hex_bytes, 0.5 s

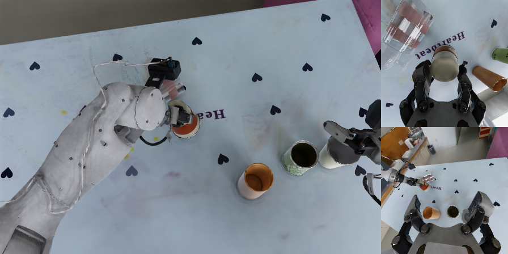R 303 604 248, -49 33 81, 87 29 40, 120. L -33 781 310, 31 91 28, 94 -24 -25, 61. Camera 904, 0 94 34, 100 0 0

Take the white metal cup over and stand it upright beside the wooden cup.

733629971A586CDB8800085689765D4539175B1D2D
